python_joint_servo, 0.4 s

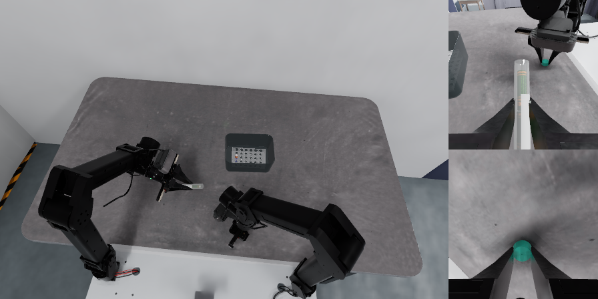R joints 50 90 48 -48 2 -9, 158 -116 16, 0 0 -100, 86 -51 0, 20. L joints -14 99 58 -39 65 81, 261 75 115, -16 -90 -41, -98 18 -1, 16. Camera -113 -47 942, 54 2 -84, 7 -100 3
right.servo_j([0.871, 1.573, 0.840, -0.829, 0.034, -0.155])
right.gripper.move(0.020)
left.servo_j([-0.236, 1.728, 1.006, -0.688, 1.127, 1.417])
left.gripper.move(0.016)

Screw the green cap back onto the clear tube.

right.servo_j([0.811, 1.466, 0.896, -0.808, -0.045, -0.276])
right.gripper.move(0.000)
left.gripper.move(0.000)
